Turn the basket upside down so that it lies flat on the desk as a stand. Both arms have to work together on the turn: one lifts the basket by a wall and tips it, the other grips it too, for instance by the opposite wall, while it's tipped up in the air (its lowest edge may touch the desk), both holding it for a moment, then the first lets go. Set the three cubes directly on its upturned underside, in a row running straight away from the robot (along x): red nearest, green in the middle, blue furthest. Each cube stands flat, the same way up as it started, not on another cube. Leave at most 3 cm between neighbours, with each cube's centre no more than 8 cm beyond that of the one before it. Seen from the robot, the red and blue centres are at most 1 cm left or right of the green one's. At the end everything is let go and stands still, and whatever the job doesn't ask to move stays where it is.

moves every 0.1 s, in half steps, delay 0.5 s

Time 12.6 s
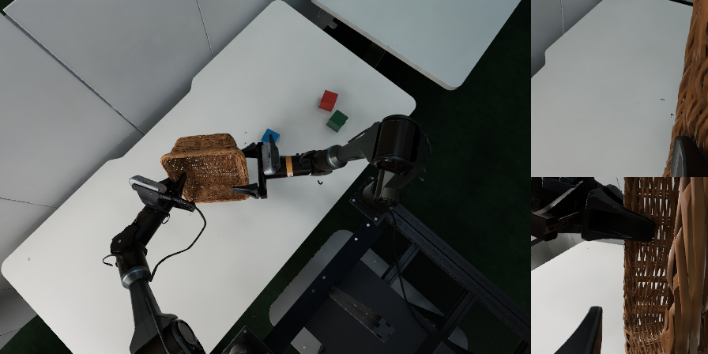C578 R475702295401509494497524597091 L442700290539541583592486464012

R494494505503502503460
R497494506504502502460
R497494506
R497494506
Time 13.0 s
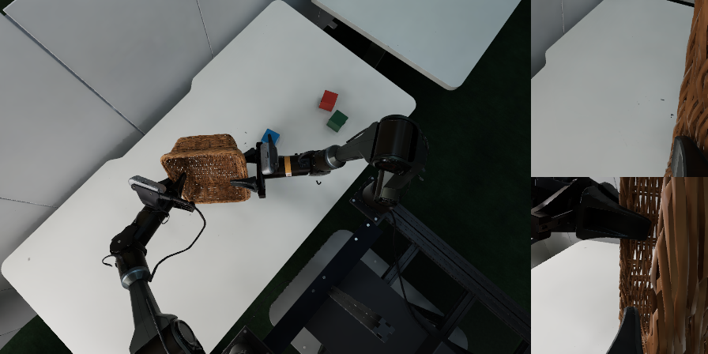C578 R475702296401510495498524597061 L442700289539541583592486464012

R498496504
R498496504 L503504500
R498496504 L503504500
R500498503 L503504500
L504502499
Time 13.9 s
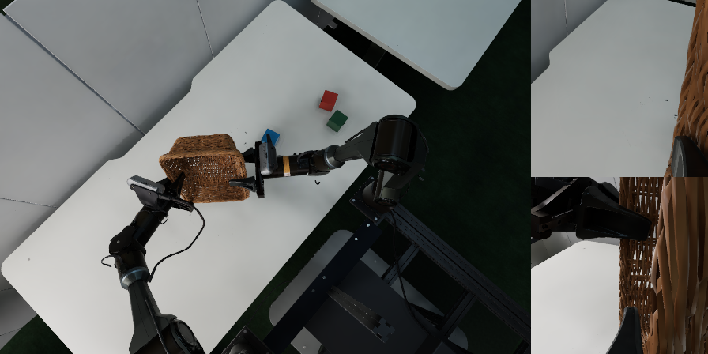C578 R474702296401510496498523597061 L441700290538541583593487464012

L504502499
hold
L504502499500502497532
L503502500500500497532
L501502499500502500524
R500496497 L494504500501500504505
R500494497494498503490 L493502498
R500494497494498503490 L493502498
R500496497 L494504500
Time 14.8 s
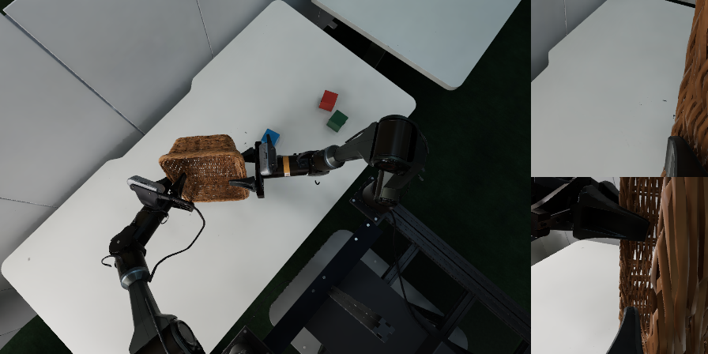C578 R474702297401510496499521598061 L442699290539540583592484464038

R499496496 L484492480
R499496496 L474482458
R499496496 L469472438
L467468427
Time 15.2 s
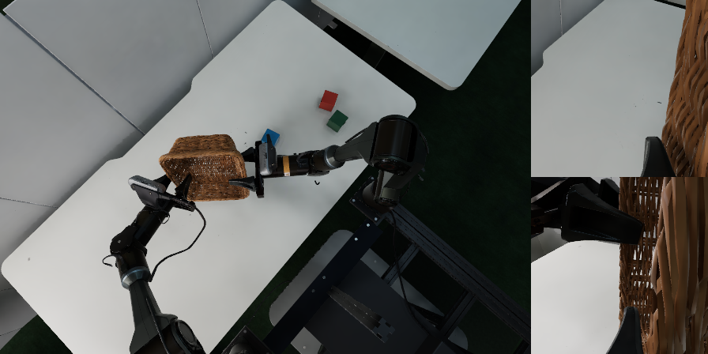C578 R474702297401510497499522598061 L442699289539540583592484464043

R501502499506498500490 L476470421494500500500
R501504501513498499490 L484474419489498497500
R504506504521496499490 L501482417478494491500
R504510504526494498490 L513488414471490486500
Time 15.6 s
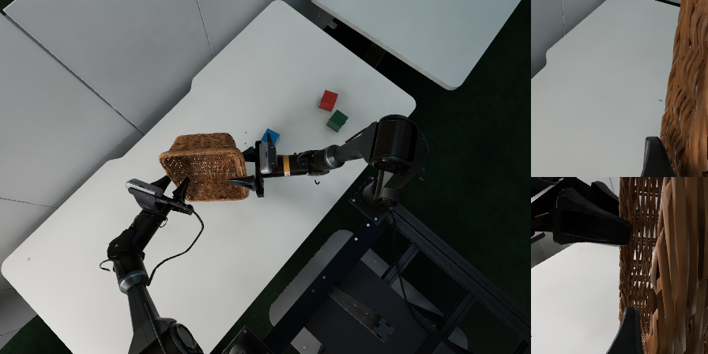C578 R474702297401509496499523597061 L439697285538540583592485465043

R507514504535490497490 L523494413466486488500
R508516506541488497490 L526496413464484487500
R510520507547486497490 L524498412465480489540
R510522507550486497490 L523500413465476489540
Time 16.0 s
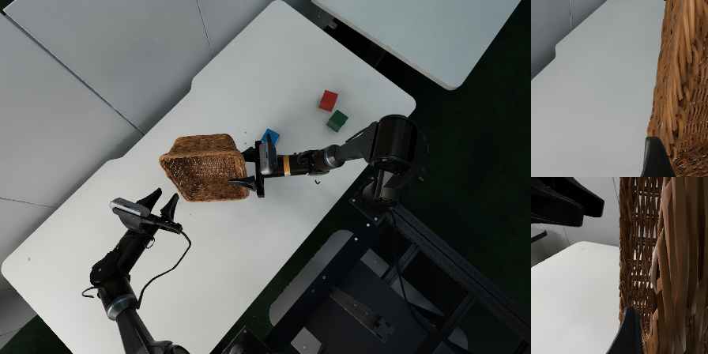C578 R474702297401509495497519598061 L436692272537543582593484467043

R510522507551486499490 L524500414466474490540
R508522506551486499490 L524500414466472493521
R508522506550486500490 L521502414469470496508
R510520507550484500490 L521502414470468500500
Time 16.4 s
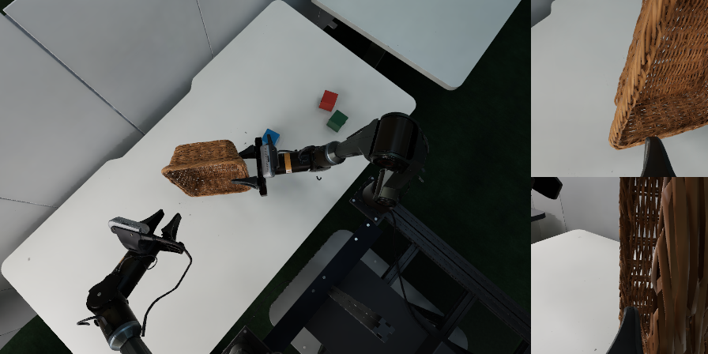C578 R475703298401511491491499600061 L441689258534555577594473478057

R510520507550484500490 L520502416474466502500
R510520507548484502490 L517500416476464503500
R510524507548484502490 L517500416479462506500
R510526510548484502490 L517500416481460509500
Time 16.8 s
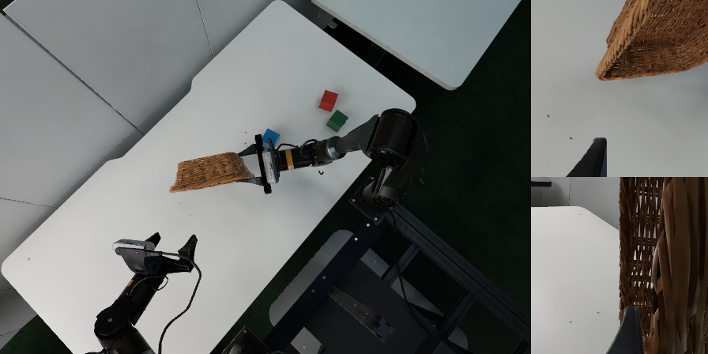C578 R477705300402514485481469593061 L447686242524568570595468499097

R510524510548482502490 L517500416487458512500
R510524507547482503490 L515500417491458514500
R510524507547482503490 L515498420497458517500
R510526507547482503490 L515496420502458520500
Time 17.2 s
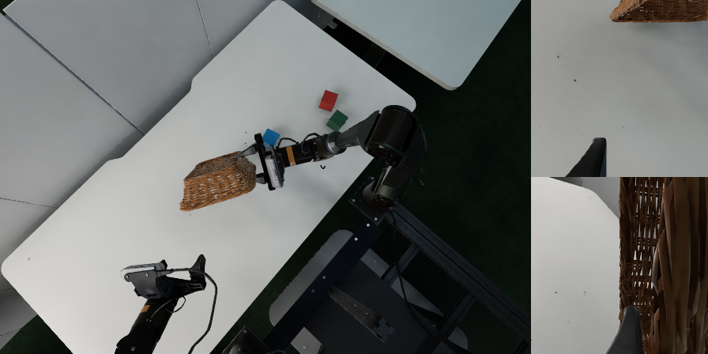C578 R478707301404517479473446580061 L453685228510576564594471519097

R511526509548480504490 L514494421509458524500
R511528509547480503490 L514492421515460525500
R511530509545480504490 L511490430522464526500
R511532509545480504490 L511492435526470525500
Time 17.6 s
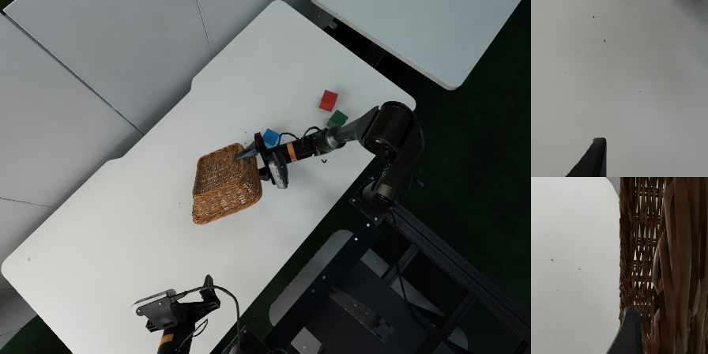C578 R480709302406520474468428562061 L458684216493579561590478538097

R511534509544480506490 L505494446528474521500
R511534509544480506490 L499490458526478519500
R511534509544480506490 L494488476518486513500
R511534509542478507490 L493490490511492509500
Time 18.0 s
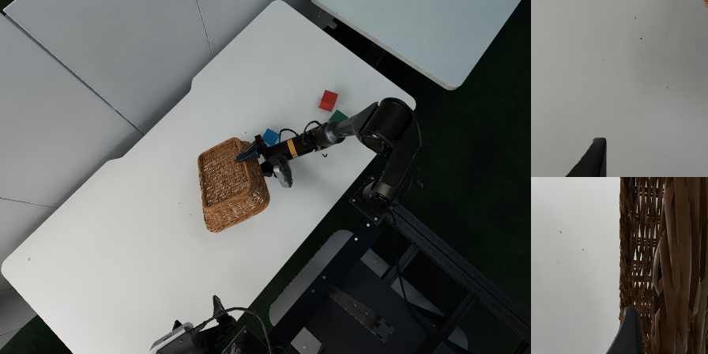C578 R481711303408523468465414537061 L463683204470571563583487554097

R510536507539480507490 L489492497504494504500
R510538507535482505490 L490492501503496503500
R507530504525488504490 L490492501
R506526503516492502490 L490492501
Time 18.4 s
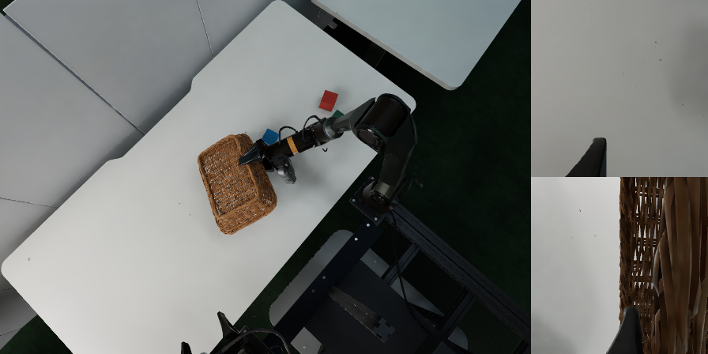C578 R482715303411527462467406510061 L466684197457559568578488561097

R506524503511496500490 L492492500
R504524504508496500490 L493494501
R503524503508496500490 L496496501
R503524503507496502490
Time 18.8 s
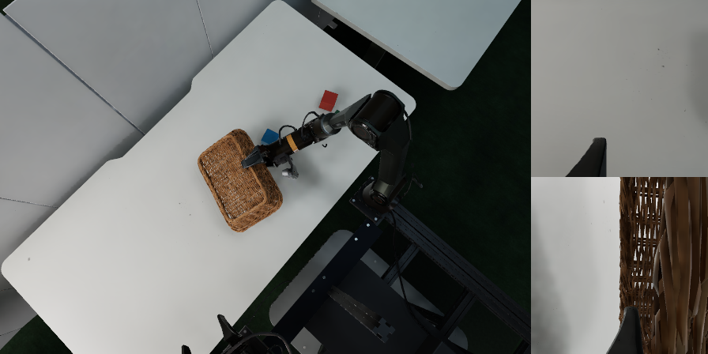C578 R483719304415531458472405486061 L465684196455558568578488562097

R504518502
R503512500
R503508500
R503506500
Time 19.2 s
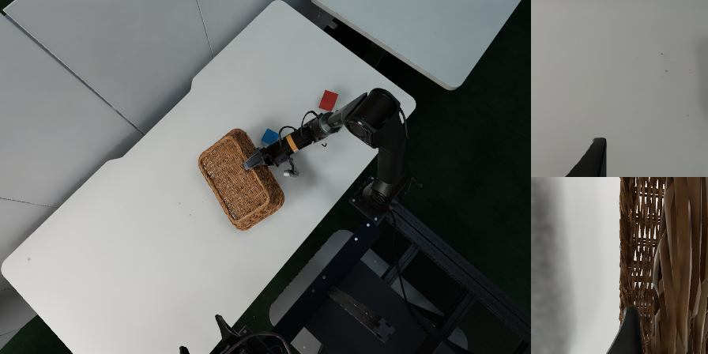C578 R484722304416532457474405481061 L464683196454557568577488563097

R503506500
R501506501
R501506501
R501504501
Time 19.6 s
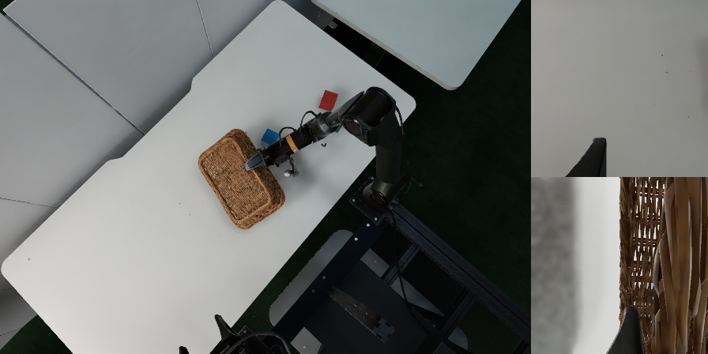C578 R484723304416532457475406478061 L464683196454557568577488563097

hold
hold
hold
R500512500499502496490
R499522499497502494490
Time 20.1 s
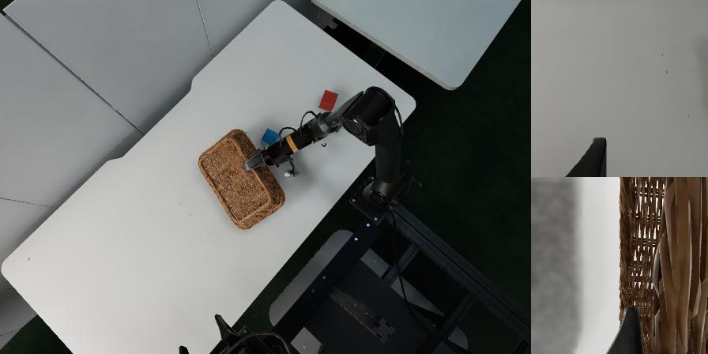C578 R484724304416532457475406478061 L464683196454557568577488563097

R497528500499502493490
R497530503499502493490
R501530507505502490538
R503530509509502486538
R509538513516502479530
R518550516521502472510
R522554518522502468500
